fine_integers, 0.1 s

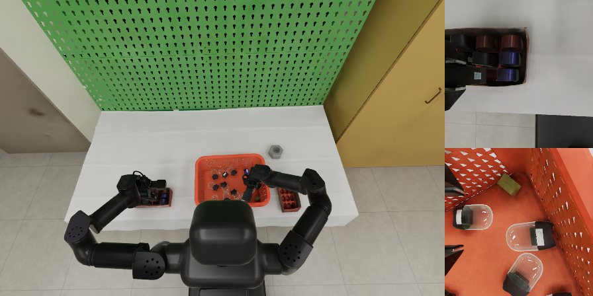R 451 -163 87, 17 -5 -98, 35 94 1, 53. L 353 425 170, -1 -2 -100, -100 -4 1, 22. Camera -89 -21 1403, 53 3 -85, 1 -100 -2
45149,-16348,8746,5346,29142,-271,5333,35257,42490,16999,22557,-21600,83,2196

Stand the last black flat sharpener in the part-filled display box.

45295,-16629,8056,5208,29069,-346,5406,35227,42702,16296,22572,-21748,52,0
